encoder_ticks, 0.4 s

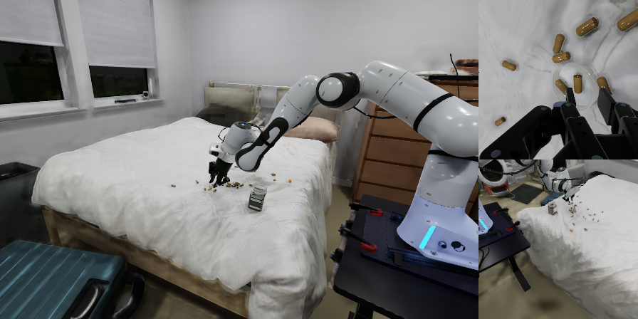R joints -10 64 8 -79 -27 169 -62, 814 -18 56, 45 -2 -89, -87 20 -45, 30. Camera 172 800 564, 49 -80 -35, -84 -53 4
1936,2774,2144,1150,1737,3968,1341,30

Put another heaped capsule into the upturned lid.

1985,2803,2087,1270,1728,3834,1328,30
